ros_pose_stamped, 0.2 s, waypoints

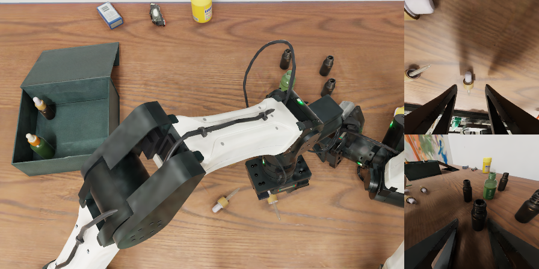R 371 -193 19, 62 75 -25, 77 -64 -1, 51. L 215 -103 34, -16 -6 -98, 33 -95 0, 48. Camera 6 -4 711, 44 7 -90, 5 -100 -5
right_pose: {position: {x: 0.3711, y: -0.1926, z: 0.0194}, orientation: {x: -0.716, y: -0.333, z: -0.554, w: 0.265}}
right_gripper: {position: 0.0505}
left_pose: {position: {x: 0.2152, y: -0.1026, z: 0.0342}, orientation: {x: 0.982, y: 0.165, z: -0.086, w: 0.015}}
left_gripper: {position: 0.0480}

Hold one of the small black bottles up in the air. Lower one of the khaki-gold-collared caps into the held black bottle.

right_pose: {position: {x: 0.3839, y: -0.1914, z: 0.0195}, orientation: {x: -0.724, y: -0.319, z: -0.556, w: 0.257}}
right_gripper: {position: 0.0514}
left_pose: {position: {x: 0.2087, y: -0.0975, z: 0.0148}, orientation: {x: 0.982, y: 0.163, z: -0.092, w: 0.006}}
left_gripper: {position: 0.0483}
